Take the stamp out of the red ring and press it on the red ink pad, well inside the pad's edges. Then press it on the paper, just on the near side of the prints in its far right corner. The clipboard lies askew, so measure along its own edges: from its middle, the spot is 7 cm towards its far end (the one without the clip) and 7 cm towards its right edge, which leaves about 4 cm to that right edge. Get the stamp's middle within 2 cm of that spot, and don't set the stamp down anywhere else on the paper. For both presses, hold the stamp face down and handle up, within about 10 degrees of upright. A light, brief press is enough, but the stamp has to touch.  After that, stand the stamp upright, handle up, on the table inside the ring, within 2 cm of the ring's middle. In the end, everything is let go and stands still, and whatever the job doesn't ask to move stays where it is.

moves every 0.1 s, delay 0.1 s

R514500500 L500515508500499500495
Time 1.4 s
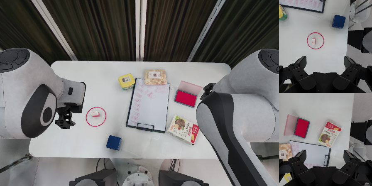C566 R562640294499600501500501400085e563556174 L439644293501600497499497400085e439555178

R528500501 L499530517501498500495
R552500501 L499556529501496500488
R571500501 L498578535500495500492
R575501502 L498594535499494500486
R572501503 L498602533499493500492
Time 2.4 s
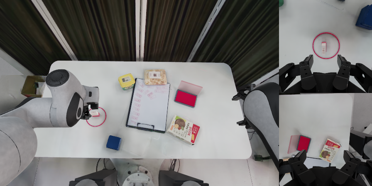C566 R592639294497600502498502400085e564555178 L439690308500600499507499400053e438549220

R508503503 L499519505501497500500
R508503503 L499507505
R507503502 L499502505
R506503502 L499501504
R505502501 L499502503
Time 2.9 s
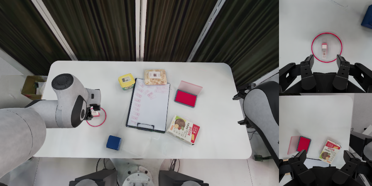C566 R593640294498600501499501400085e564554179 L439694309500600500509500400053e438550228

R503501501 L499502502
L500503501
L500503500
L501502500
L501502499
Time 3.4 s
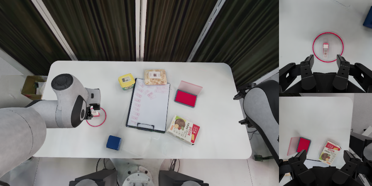C566 R594640295499600501500501400085e564554180 L438695309500600500510500401053e438550228

L501500500
L500500500
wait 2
L501511500
L502523500500501500500
L502534499
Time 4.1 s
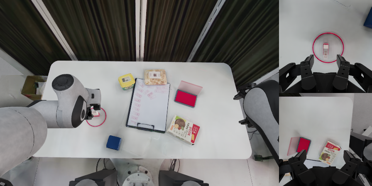C566 R594640295499600501500501400085e564554180 L439696310500600501510501401053e438551231

L502541498499502500500
L502535498
L501528499
L501516501499502501490
L500507503500502501490
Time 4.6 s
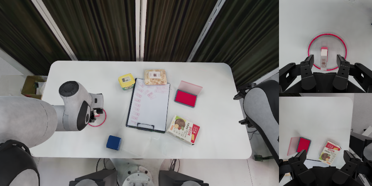C566 R594640295499600501500501400085e564554180 L439708309501600500510500400049e438554241

L500501503500502501493
L500499503
L500499502
hold
hold
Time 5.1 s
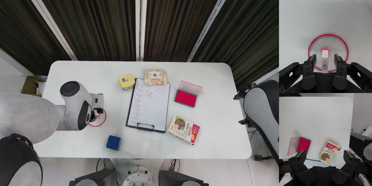C566 R594640295499600501500501400085e564554180 L439708310501600500509500400042e438555243

hold
hold
hold
L499500499500500500460
L499500499500500500460
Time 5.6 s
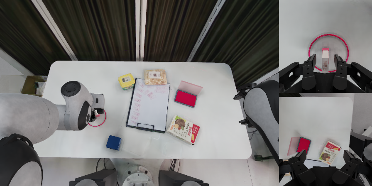C566 R594640295499600501500501400085e564554180 L439708310500600500508500400039e438555243

L499500499500500500461
L499500499500500500471
L500500499500500500480
L500500499499500500486
L500500499499500500486
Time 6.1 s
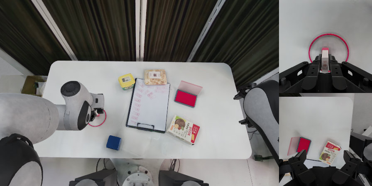C566 R594640294499600501500501400085e564554180 L439708310500600500508500400015e438555243

L500500499499500500486
hold
hold
hold
hold
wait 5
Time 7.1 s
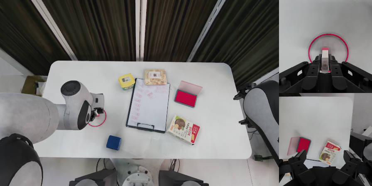C566 R594640294499600501500501400085e564554180 L439708309500600500508500400015e438554241

L501484500
L502469500
L523453505
L543442510
L567449514503500500490
L583461515503500499490
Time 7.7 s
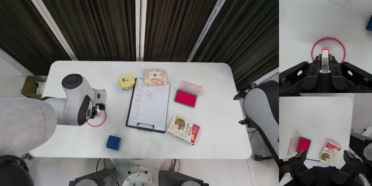C566 R594640294499600501500501400085e564554180 L448696312499600498507498400015e440552235

L591478515
L592490516
L591497518
L590502521
L589504524
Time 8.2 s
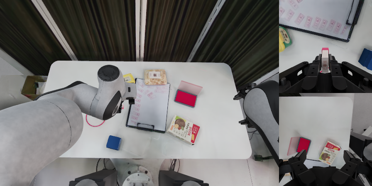C566 R594640294499600501500501400085e564554180 L479690316500600501507501400015e446552233

L590505526
L591505526
L592505527
L593504527
L594504527
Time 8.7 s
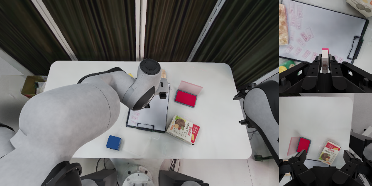C566 R594640294499600501500501400085e564554180 L515690323499600500507500400015e457559247

L595504527
L596504527
L597506528
L597507529
L590515528
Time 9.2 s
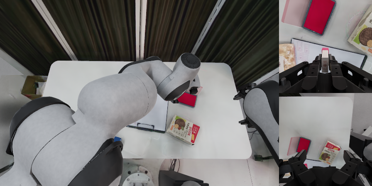C566 R594640294499600501500501400085e564554180 L549690329499600500507500400015e471572258

L583523528
L560531524
L540535520
L522530516
L512522513
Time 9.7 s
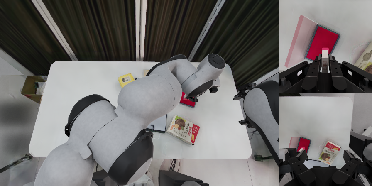C566 R594640294499600501500501400085e564554180 L569701333499600499507499400015e484589265

L508513511
L508508509
L508507507
L508509506
L508506506
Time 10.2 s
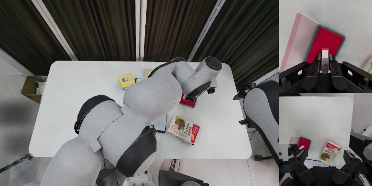C566 R594640294499600501500501400085e564554180 L569707334498600498508499400015e486594267

L508506505
L508506505
L508506505
L507506505
L507506504
L506506504
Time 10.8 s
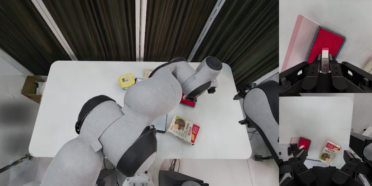C566 R594640294499600501500501400085e564554180 L570707335498600499507499400015e486595267

L505506503
L504506502
L503506502
L503505501
L502505500
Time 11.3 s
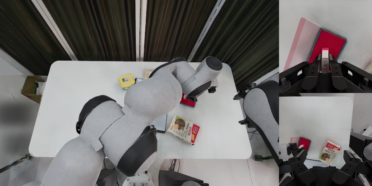C566 R594640294499600501500501400085e564554180 L571707336499600500508500400015e485593267

L502505500
L502505500
L502505500
L502505500
L501505500
L501505500
L501505500
L501505500
L500489500
L499473500
L478457503
L457443505
L429447507
L407457504
L403481498
L409502492497501499490
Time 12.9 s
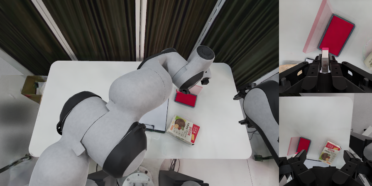C566 R594640294499600501500501400085e564554180 L556696344499600502509502400015e478586267

L435516486497501499490
L460522482498502498490
L482516481498502498490
L493509484499502498490
L497504488499502498490
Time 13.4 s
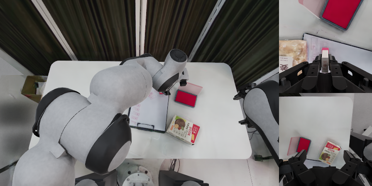C566 R594640294499600501500501400085e564554180 L536706343498600500510501400015e470581268

L498503492
L497503494
L497506494
L497506494
L497505494
L497505494
L497505494
L497505494
L497505494
L497505494
L497505494
L497505494
L497505494
L497505494
L497505494
L497505494
L496490494
L495475494
L477458487
L459442481
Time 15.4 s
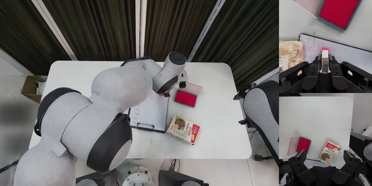C566 R594640294499600501500501400085e564554180 L536707343499600501509501400015e469579266

L434442470
L414448460
L402463452
L400476448
L401484446
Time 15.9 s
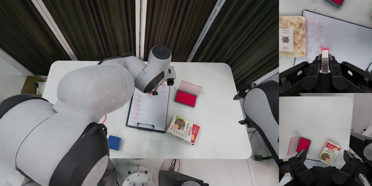C566 R594640294499600501500501400085e564554180 L511694337499600500509501400015e458566256

L404487446
L405487447
L406487448
L407486449
L408487450
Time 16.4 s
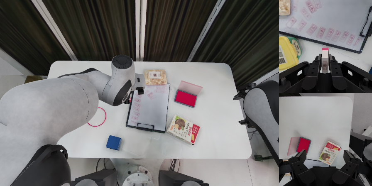C566 R594640294499600501500501400085e564554180 L481694326499600499509499400015e448556245

L410491451
L412495451
L422507454
L432518458
L456526467
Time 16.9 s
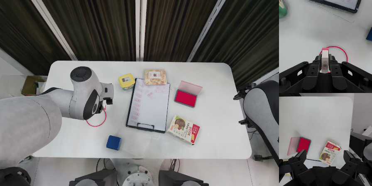C566 R594640294499600501500501400085e564554180 L445696313498600499509499400015e440552235

L476531475
L492527484
L498523489
L499518491
L499515492
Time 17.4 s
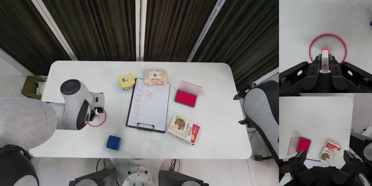C566 R594640294499600501500501400085e564554180 L440707309499600500509500400015e439553240

L499508493
L498503494
L498501494
L498501494
L498501494
L498501494
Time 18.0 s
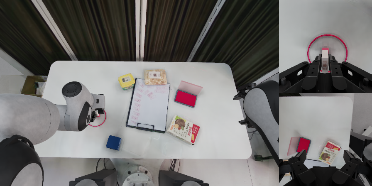C566 R594640294499600501500501400085e564554180 L440708309499600500508500400015e439555242

L498501494
L498501494
L499501494
L499500494
L499500494
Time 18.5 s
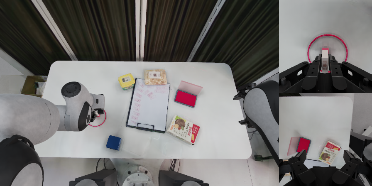C566 R594640294499600501500501400085e564554180 L440709309500600500508500400015e439555243

L499500494
L499500494
L499500494499500500538
L499499494499500500538
L499498494499500500537
L500495497500500500528
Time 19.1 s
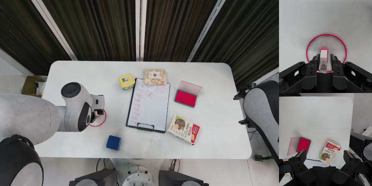C566 R594640294499600501500501400085e564554180 L439709308500600500508500400029e438554242

L501480500501500500527
L501465501501500500519
L501446500501500500525
L501431498500500500516
L501432496500500500524
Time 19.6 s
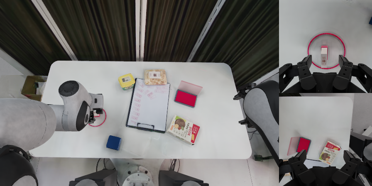C566 R594640294499600501500501400085e564554180 L439701308500600500508500400069e438552235

L502439495500500500516
L502459494500500500507
L502475493
L502488492
L502493492
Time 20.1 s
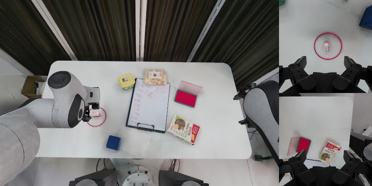C566 R594640294499600501500501400085e564554180 L439688309500600502508502400085e438549220

L502494493
L502493495
L501492497
L501493498
L500495499
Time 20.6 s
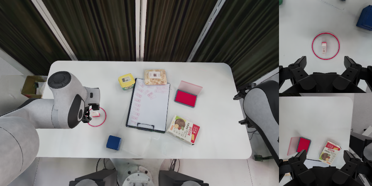C566 R594640294499600501500501400085e564554180 L439687307500600500508500400085e439549219

L500498500
hold
hold
L500502500
hold
